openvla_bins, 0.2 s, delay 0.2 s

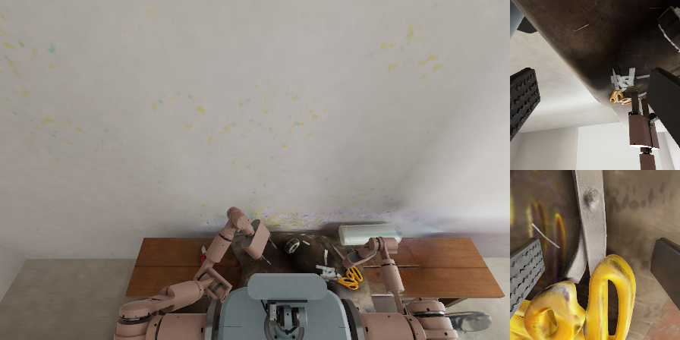R 520 519 1375, -1 59 81, 93 -28 22, 77. L 76 411 1216, 51 70 49, 38 -70 60, 77. Camera 1408, -3 -66 -75

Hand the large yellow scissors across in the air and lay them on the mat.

128 129 129 128 128 128 238 128 128 128 128 128 128 240
